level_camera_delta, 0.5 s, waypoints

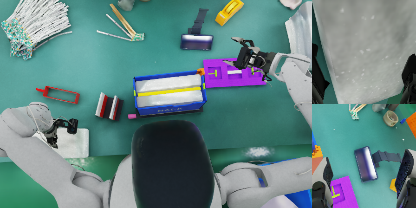R 281 936 363, -81 38 44, 29 -40 87, 85. L -478 1236 36, 0 95 -30, 3 -30 -95, 98. Camera 1279, 0 99 16, 100 0 0

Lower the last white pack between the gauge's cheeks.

R500500500500500500499 L504454461498499499499
